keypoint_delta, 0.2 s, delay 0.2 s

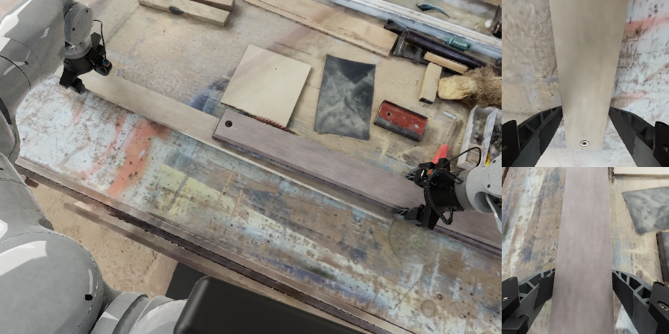R 333 772 194, -39 90 17, 39 0 92, 70. L -407 796 509, -20 98 9, -40 0 -92, 63. Camera 835, 0 95 32, 100 0 0

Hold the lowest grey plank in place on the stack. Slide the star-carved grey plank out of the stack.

R500500500509501520492501479 L475500509506499515491498486
